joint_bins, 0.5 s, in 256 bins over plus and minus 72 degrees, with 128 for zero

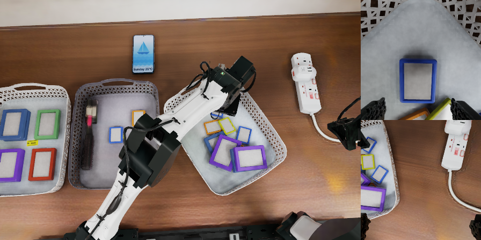R joints -48 77 80 -79 -33 -55, 241 -373 261, 53 23 -82, 24 -96 -11, 88. L joints -45 140 120 -57 -6 -26, 389 -105 50, 23 -8 -97, -30 -95 1, 55. Camera 16 28 905, 36 -1 -93, -4 -100 -1

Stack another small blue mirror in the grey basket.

128 128 128 128 128 128 255 128 133 127 131 128 127 159
